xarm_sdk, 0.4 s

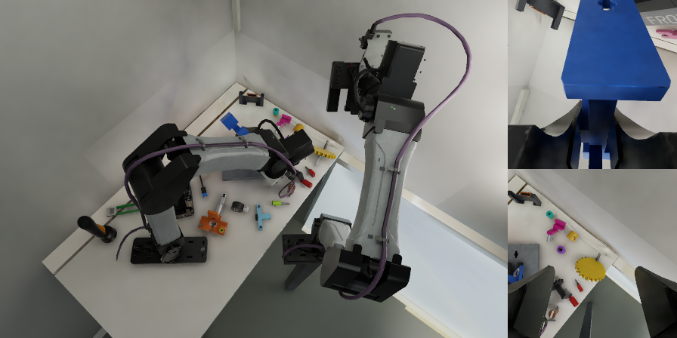R 274 -245 304, 84 1 -54, 0 -100 -2, 87. L 286 4 136, 73 27 -62, -57 75 -34, 24. Camera -192 -8 837, 47 -2 -88, -2 -100 1
right.set_servo_cartesian([274.3, -245.1, 303.7, -178.4, -57.3, -1.3])
right.set_gripper_position(850)
left.set_servo_cartesian([285.6, 3.6, 136.4, -151.5, 44.7, -121.9])
left.set_gripper_position(234)

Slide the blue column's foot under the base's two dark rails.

right.set_servo_cartesian([274.4, -245.1, 303.9, -178.4, -57.3, -1.3])
left.set_servo_cartesian([288.3, 7.5, 145.7, -145.6, 51.1, -117.3])
left.set_gripper_position(98)
